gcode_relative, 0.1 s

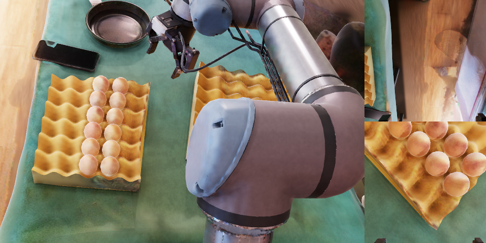R 748 -166 165, -2 19 -98, 79 60 10, 88. L 375 365 452, 52 0 -85, 0 100 -1, 87. Camera 18 3 909, 58 -21 -79, -12 -98 17

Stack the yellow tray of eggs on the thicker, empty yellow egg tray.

T1 G91 G1 X0.1 Y0.6 Z-0.4
